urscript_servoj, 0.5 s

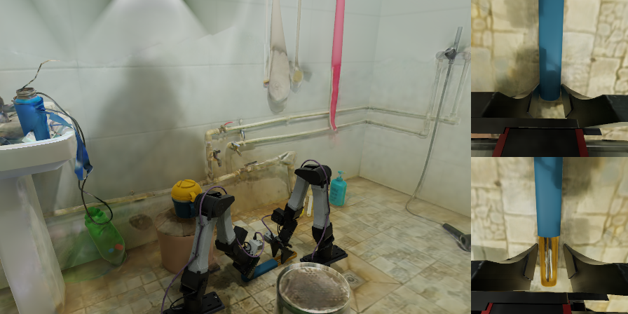R joints 16 99 23 -8 -35 -80, 174 -190 23, -7 58 -81, 99 12 1, 56. L joints -59 112 33 27 15 18, 149 -8 24, 8 -65 -76, -99 -13 0, 48. Camera -817 584 958, 83 -45 -32, -48 -88 0
servoj([0.2752, 1.7224, 0.4082, -0.1413, -0.6119, -1.3887]) # right
rq_move(91) # right
servoj([-1.0374, 1.9521, 0.5818, 0.4673, 0.2666, 0.3129]) # left
rq_move(116) # left

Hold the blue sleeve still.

servoj([0.0141, 1.5597, 0.4865, -0.5331, -0.6036, -1.6318]) # right
rq_move(119) # right
rq_move(246) # left
